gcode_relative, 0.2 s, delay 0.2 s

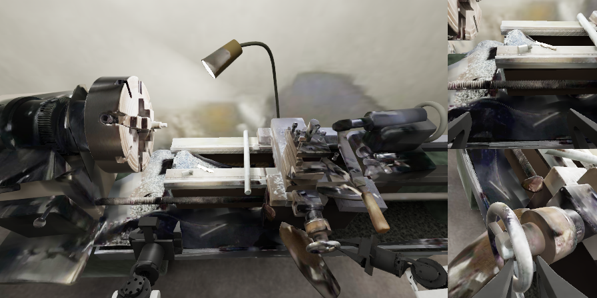R 421 -306 70, 53 68 -51, 85 -39 36, 21. L 440 241 159, 92 -1 -39, 0 -100 1, 90. Base. Camera 158 62 787, 69 0 -73, 0 -100 0

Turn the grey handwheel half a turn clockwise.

T1 G91 G1 X0.1 Y-5.4 Z-10.5 A13.2 B0.3 C0.0 S11.0
T2 G91 G1 X0.0 Y0.0 Z0.0 A0.0 B0.0 C0.0 S89.2
